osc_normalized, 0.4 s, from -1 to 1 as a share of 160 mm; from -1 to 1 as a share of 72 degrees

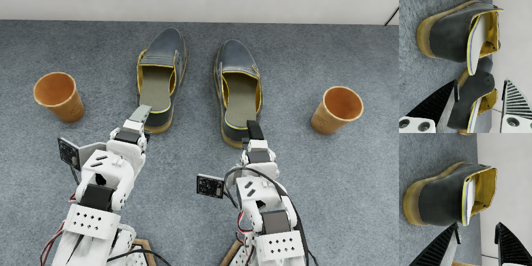R 193 -86 119, 89 12 -44, 44 4 90, 30. L 199 79 131, 83 -17 -53, 52 -9 85, 39. Camera -6 2 549, 42 -3 -91, 2 -100 4

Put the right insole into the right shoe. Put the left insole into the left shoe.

[-0.200, -0.031, 0.136, -0.017, 0.090, -0.007, 0.20, -0.056, 0.013, 0.032, 0.006, 0.028, -0.001, 0.21]
